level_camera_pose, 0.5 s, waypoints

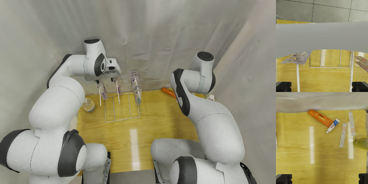R 283 779 435, 1 100 -2, 100 0 8, 78. L -200 770 493, 3 99 -12, 98 0 18, 74. Camera 1126, 0 88 48, 100 1 0
R571695359501600498600500508078 L450692373503599488598500518074

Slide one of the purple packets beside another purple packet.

R571695359501600498600499508078 L437697374503599484599500515073
